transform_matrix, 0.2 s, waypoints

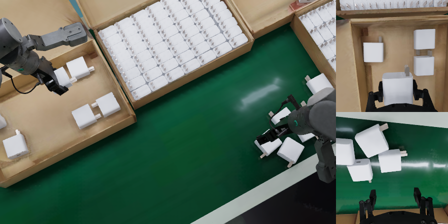R 341 -249 110, 16 14 -98, -46 88 6, 70. L 551 258 116, 5 -24 -97, -94 -34 4, 50. Camera 124 46 1097, 29 -5 -96, -16 -99 0
right matrix: -0.872 -0.463 0.159 0.341 -0.443 0.885 0.144 -0.249 -0.208 0.055 -0.977 0.110; gripper: 0.070
left matrix: 0.343 -0.938 0.046 0.551 -0.908 -0.344 -0.239 0.258 0.240 0.040 -0.970 0.116; gripper: 0.050

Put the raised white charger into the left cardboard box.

right matrix: -0.843 -0.501 0.196 0.334 -0.488 0.865 0.115 -0.256 -0.228 0.001 -0.974 0.087
left matrix: 0.321 -0.945 0.070 0.555 -0.923 -0.328 -0.199 0.263 0.211 -0.001 -0.977 0.090; gripper: 0.009
